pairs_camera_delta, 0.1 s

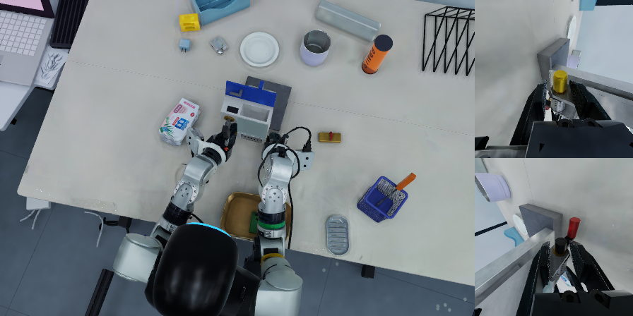R 87 -44 1111, -1 -41 91, -21 89 40, 29. L -9 -68 1123, 48 -59 65, 15 -68 -72, 33. Camera 1130, 0 -28 -96

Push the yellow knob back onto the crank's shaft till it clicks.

R: position x=+2 y=+1 z=+1 rotation rx=-0.4 ry=+0.3 rz=+0.4 grip=+1 | L: position x=-2 y=-2 z=+0 rotation rx=+0.4 ry=-0.5 rz=-0.4 grip=+1
